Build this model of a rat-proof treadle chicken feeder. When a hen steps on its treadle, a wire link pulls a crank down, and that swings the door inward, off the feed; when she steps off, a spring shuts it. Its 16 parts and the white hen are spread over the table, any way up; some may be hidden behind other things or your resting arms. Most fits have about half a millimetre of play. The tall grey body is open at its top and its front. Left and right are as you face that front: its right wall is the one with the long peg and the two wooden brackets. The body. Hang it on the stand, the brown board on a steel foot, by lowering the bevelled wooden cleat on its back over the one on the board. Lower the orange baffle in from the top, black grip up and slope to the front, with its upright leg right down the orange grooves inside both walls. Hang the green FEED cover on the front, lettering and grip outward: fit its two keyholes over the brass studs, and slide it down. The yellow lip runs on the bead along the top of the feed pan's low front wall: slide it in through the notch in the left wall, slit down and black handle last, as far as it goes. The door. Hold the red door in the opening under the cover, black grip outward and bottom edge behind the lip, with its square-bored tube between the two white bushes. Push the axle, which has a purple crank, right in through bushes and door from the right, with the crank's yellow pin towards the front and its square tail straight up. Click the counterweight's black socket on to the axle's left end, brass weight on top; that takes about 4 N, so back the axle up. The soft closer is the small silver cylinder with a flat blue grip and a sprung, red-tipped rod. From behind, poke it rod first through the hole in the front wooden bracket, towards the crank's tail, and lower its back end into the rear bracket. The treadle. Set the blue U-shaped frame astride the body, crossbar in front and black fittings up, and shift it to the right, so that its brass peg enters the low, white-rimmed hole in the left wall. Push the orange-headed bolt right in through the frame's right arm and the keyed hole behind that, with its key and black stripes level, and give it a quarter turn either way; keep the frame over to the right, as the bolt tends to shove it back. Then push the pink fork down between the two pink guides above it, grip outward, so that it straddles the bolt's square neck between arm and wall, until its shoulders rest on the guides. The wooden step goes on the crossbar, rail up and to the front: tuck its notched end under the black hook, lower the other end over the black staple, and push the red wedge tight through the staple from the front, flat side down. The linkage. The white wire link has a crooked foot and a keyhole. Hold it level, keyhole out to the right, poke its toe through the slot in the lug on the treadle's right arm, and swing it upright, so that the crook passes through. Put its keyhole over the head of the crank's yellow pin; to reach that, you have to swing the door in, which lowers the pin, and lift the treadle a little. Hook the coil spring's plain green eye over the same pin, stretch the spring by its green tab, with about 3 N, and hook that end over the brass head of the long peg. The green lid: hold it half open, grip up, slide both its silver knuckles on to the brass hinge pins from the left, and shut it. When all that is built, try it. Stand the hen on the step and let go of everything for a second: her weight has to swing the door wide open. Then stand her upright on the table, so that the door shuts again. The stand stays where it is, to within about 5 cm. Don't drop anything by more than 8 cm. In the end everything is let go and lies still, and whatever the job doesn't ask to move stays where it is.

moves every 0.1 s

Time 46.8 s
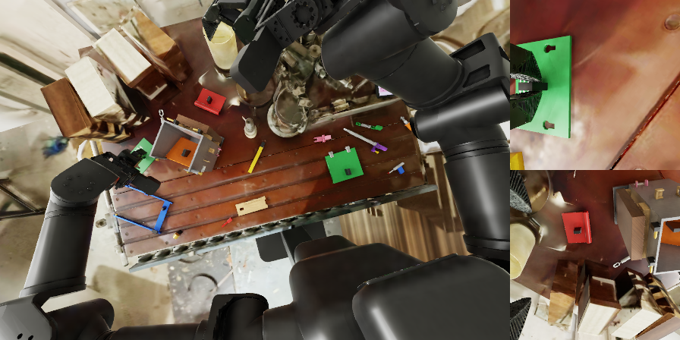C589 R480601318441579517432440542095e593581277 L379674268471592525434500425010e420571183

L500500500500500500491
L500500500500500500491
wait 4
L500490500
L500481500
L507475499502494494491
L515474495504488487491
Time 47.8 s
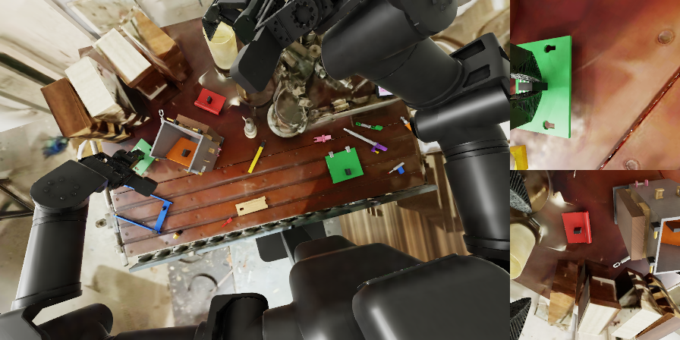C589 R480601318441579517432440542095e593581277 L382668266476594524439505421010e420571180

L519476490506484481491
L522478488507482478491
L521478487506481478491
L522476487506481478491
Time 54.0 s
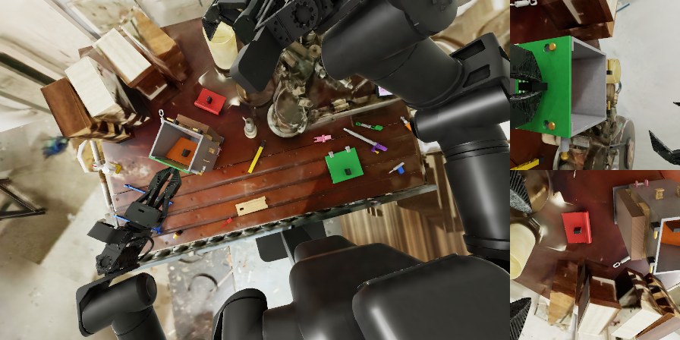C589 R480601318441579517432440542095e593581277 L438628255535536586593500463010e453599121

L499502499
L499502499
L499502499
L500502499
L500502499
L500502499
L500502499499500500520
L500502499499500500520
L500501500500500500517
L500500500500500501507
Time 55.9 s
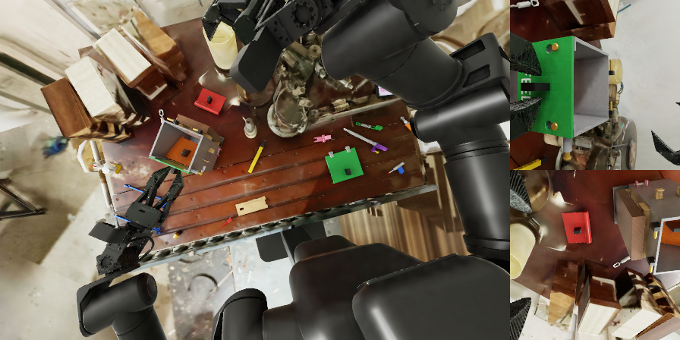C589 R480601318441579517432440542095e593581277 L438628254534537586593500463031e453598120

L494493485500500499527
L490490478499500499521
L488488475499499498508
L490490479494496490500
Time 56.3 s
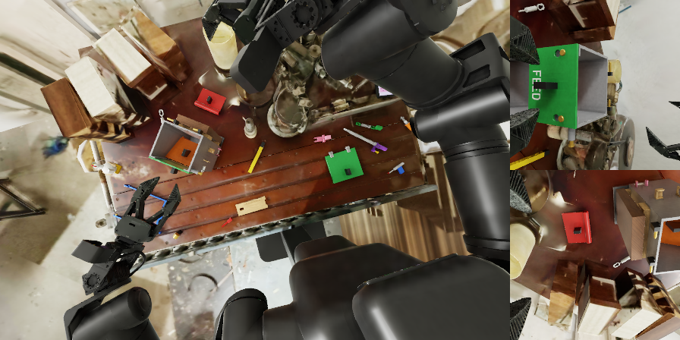C589 R480601318441579517432440542095e593581277 L435624245535537586593495464054e456596117

L495492485488495483500
L510496492484497483500
L522501496482498483500
L541509500480501487500
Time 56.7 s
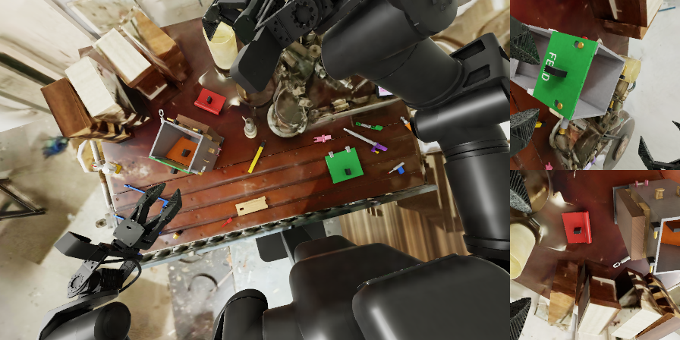C589 R480601318441579517432440542095e593581277 L441624242542547578589463474054e450589119

L552515504478504492500
L556517505480507497500e468492529
L551519505483508501500e468492533
L546517506486508503500
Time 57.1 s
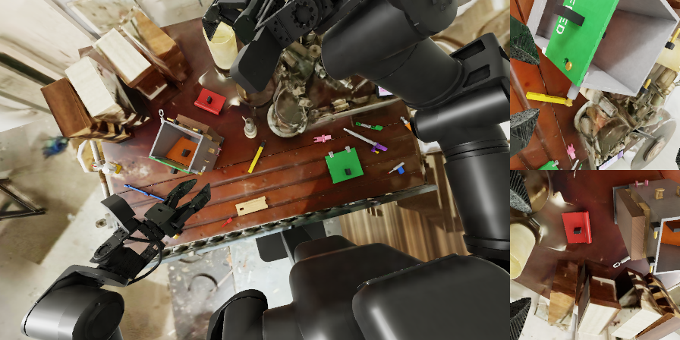C589 R480601318441579517432440542095e593581277 L462631244549564559586453480054e437584131

L542518504486508505500
L539520503486508506500
L537521502487509507500
L534521503487508508500
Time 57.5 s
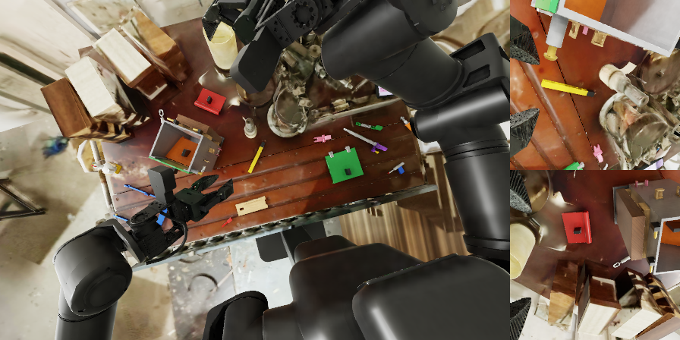C589 R480601318441579517432440542095e593581277 L477639246547578541588458480054e426576149

L531520504487508509500
L528520504488508510500
L525519504489508510500
L522519504489508511500
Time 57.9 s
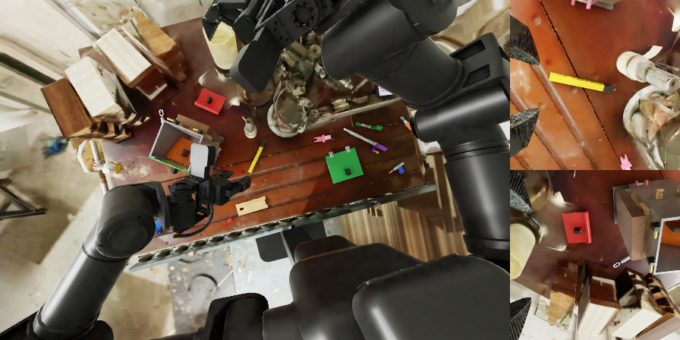C589 R480601318441579517432440542095e593581277 L487647248537590522592468477054e420570174

L519519506490507512500
L517518506490508512500
L515518506490508512500
L511518508491508513500
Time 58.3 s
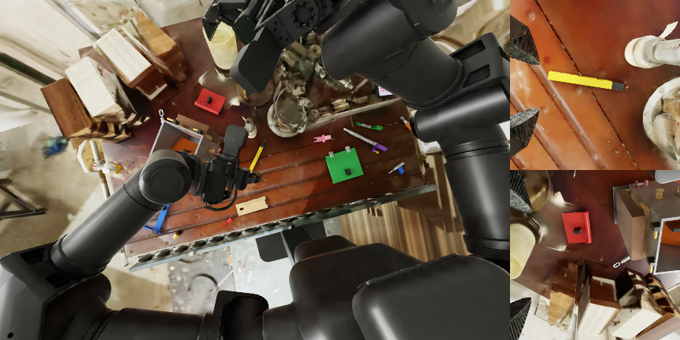C589 R480601318441579517432440542095e593581277 L493654251522597505594481470054e424566201

L509518508491508514500
L506517510491509515500
L503517512491510515500
L500513511493507512500
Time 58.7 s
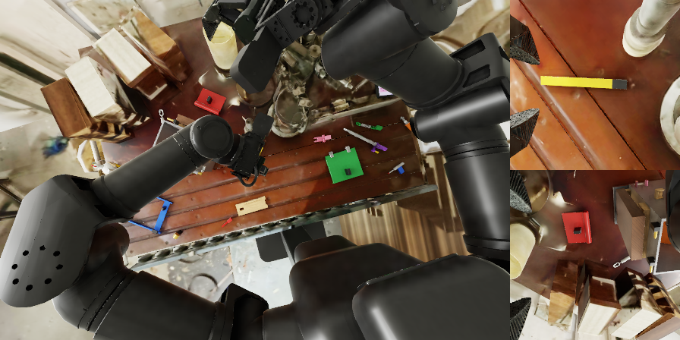C589 R480601318441579517432440542095e593581277 L495660255502600491591495460054e436563223

L499510509495505509500e528491530
L498505505498503505500e516493515
L499500503
hold
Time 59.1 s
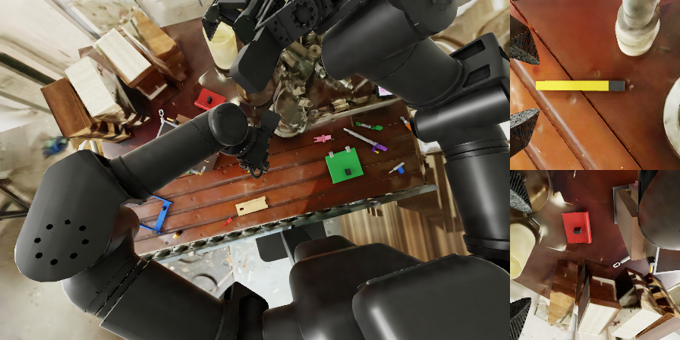C589 R480601318441579517432440542095e593581277 L495662256495599488590499457054e442562229

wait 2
L494505511507501501500
L490511521514502502500
L490512522518505500500
L491512521520508499500
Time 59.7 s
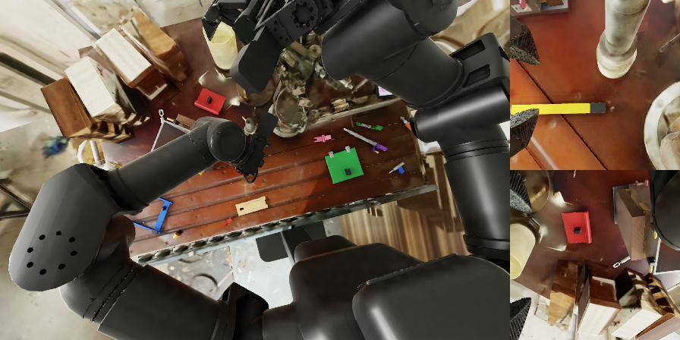C589 R480601318441579517432440542095e593581277 L490666266492599511587512453054e437565224

L495508516519509498500
L498506510518510497500
L500503507516510497500
L501502503514510497500
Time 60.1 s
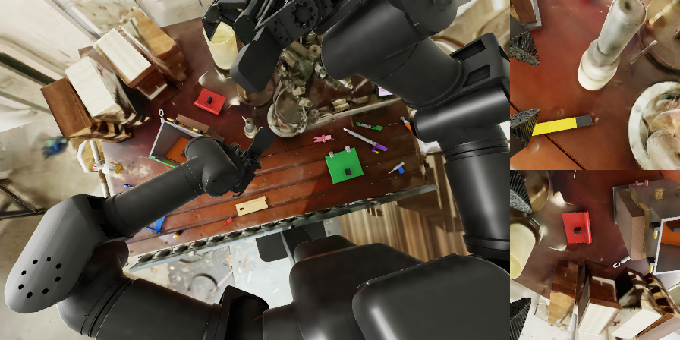C589 R480601318441579517432440542095e593581277 L487668272497593538580525445054e429570213

L503501503514511497500
L503500500513511497500
L503500497511511498500
L503500496510511498500
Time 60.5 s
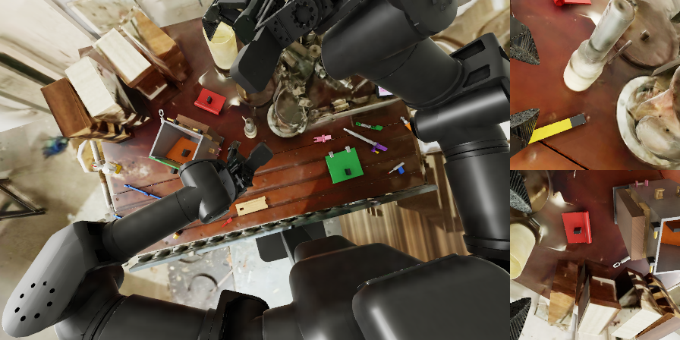C589 R480601318441579517432440542095e593581277 L488667275507583555570535438054e424573200

L504500496510511498500
L503500494509511499500
L504500493509511499500
L504500494509510499500
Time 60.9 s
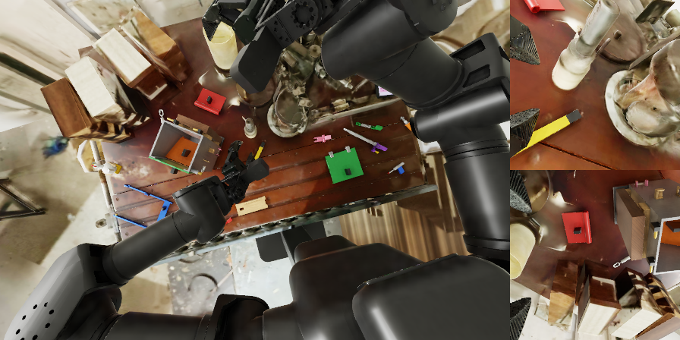C589 R480601318441579517432440542095e593581277 L489665275518573566560545434054e421575188

L504501492508510500500
L504500492508511500500
L505499492508512501500
L504500491508512501500
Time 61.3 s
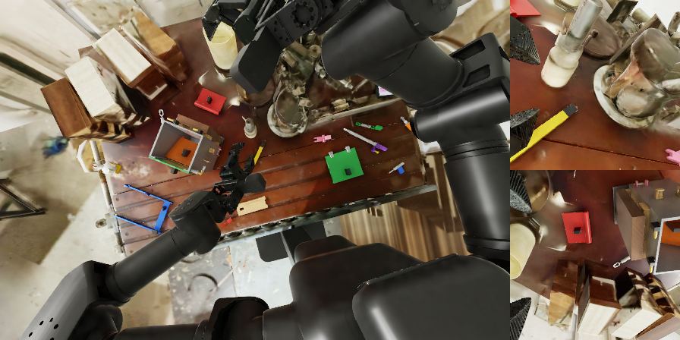C589 R480601318441579517432440542095e593581277 L492663274529563572547556432054e420577177

L505498491510514502500
L502500490510514503500
L504500488511516505500
L504499489513519507500
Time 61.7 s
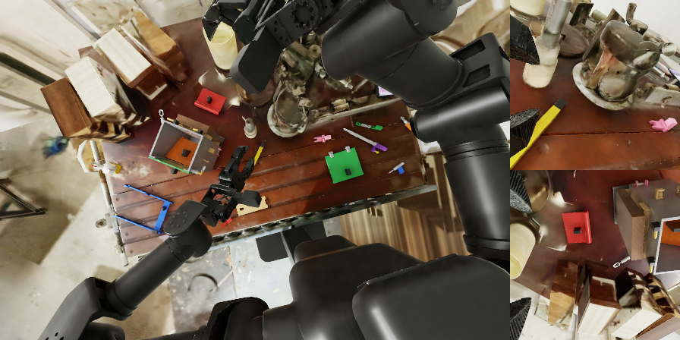C589 R480601318441579517432440542095e593581277 L495660271544552574526571435054e421578168

L505500488514520509500
L503501488514521512500
L505501487514521513500
L503501490514520514500
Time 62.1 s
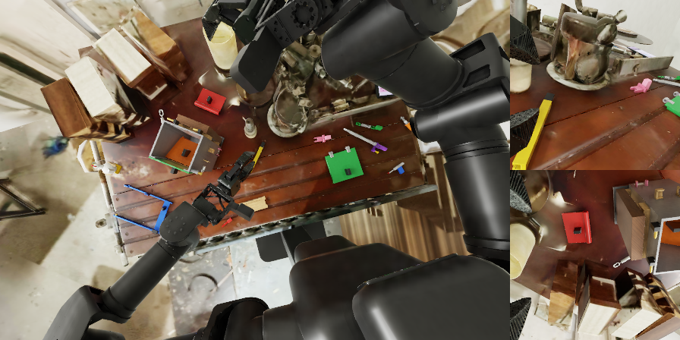C589 R480601318441579517432440542095e593581277 L498660266558546568492586449054e421578165

L503500492514519516500
L502499494515518518500
L502500494515517519500
L502502495514516519500
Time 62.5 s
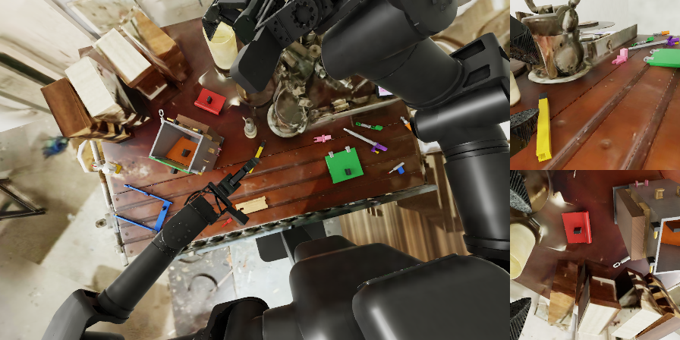C589 R480601318441579517432440542095e593581277 L499660263563549561458587474054e421578164

L502502495514516520500
L502502496514515521500
L501503497514513521500
L501503498515513522500
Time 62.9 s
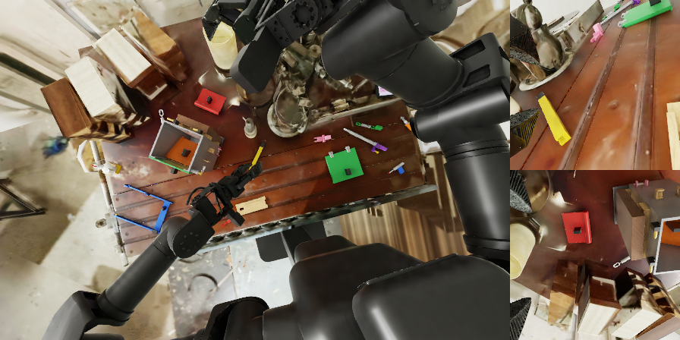C589 R480601318441579517432440542095e593581277 L500662261559556558429571503054e421577164

L499504500515512522500
L499504500515511522500
L499506500515510523500
L500507499515509523500
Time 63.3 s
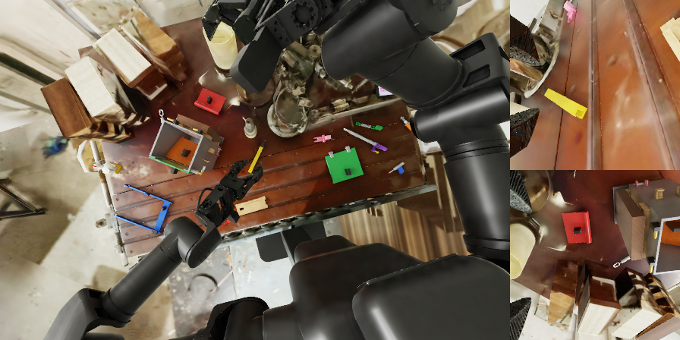C589 R480601318441579517432440542095e593581277 L498664262547561564412538529054e421578164

L500507499515508522500
L500507499515508522500
L501506499512506517500
L502505498509505512500
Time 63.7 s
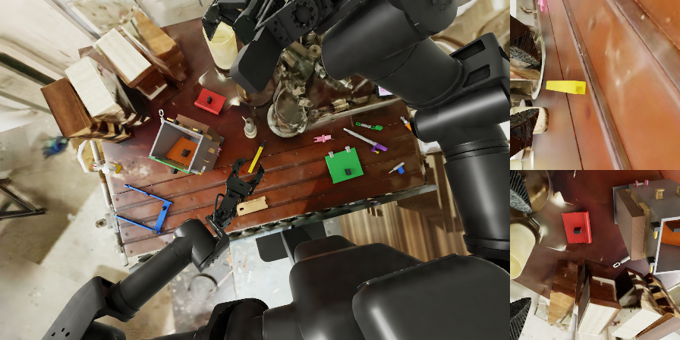C589 R480601318441579517432440542095e593581277 L497666263536559572409504542054e421579167

L501503498504503506500
L501502497
hold
hold
hold
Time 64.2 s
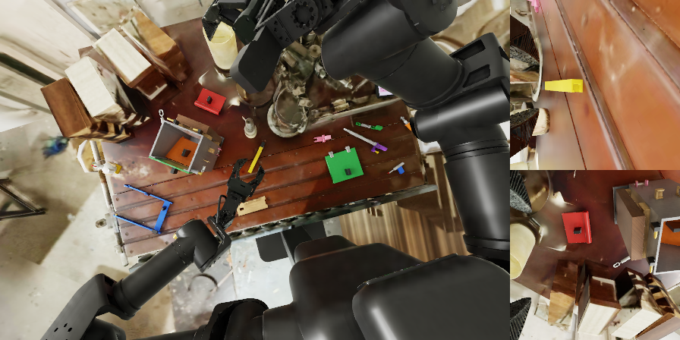C589 R480601318441579517432440542095e593581277 L498667263535559573410500543054e421579170

L504506506499500500486
L508512514498500500486
L509514517499500501489
L508513517
